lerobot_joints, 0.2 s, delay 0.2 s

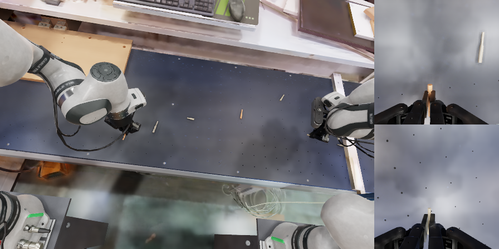R joints -52 14 30 -146 -23 157 -79, 426 -595 62, 0 -3 -100, 98 -21 0, 7. L joints -9 12 -26 -150 15 160 -40, 334 184 57, -1 0 -100, -17 -99 1, 7. Camera 0 1 838, 46 -6 -89, 9 -99 11
{"right_j1.pos": -51.6, "right_j2.pos": 14.0, "right_j3.pos": 30.2, "right_j4.pos": -146.3, "right_j5.pos": -23.3, "right_j6.pos": 157.4, "right_j7.pos": -79.1, "right_grip.pos": 8, "left_j1.pos": -9.0, "left_j2.pos": 11.9, "left_j3.pos": -26.4, "left_j4.pos": -150.3, "left_j5.pos": 14.9, "left_j6.pos": 160.0, "left_j7.pos": -40.0, "left_grip.pos": 8}

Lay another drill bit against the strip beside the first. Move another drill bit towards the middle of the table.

{"right_j1.pos": -56.5, "right_j2.pos": 28.2, "right_j3.pos": 24.7, "right_j4.pos": -128.6, "right_j5.pos": -25.6, "right_j6.pos": 152.3, "right_j7.pos": -96.3, "right_grip.pos": 0, "left_j1.pos": -17.9, "left_j2.pos": 28.4, "left_j3.pos": -31.1, "left_j4.pos": -126.7, "left_j5.pos": 28.1, "left_j6.pos": 148.1, "left_j7.pos": -15.3, "left_grip.pos": 0}
